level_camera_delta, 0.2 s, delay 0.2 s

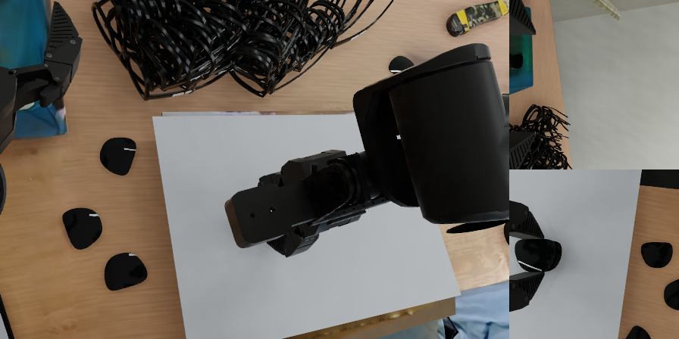R 260 675 159, 0 100 0, -34 0 94, 43. L -77 518 324, 3 30 95, 100 0 -4, 108. Camera 759, 31 90 30, 94 -33 0

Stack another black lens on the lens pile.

R499510499500500500493
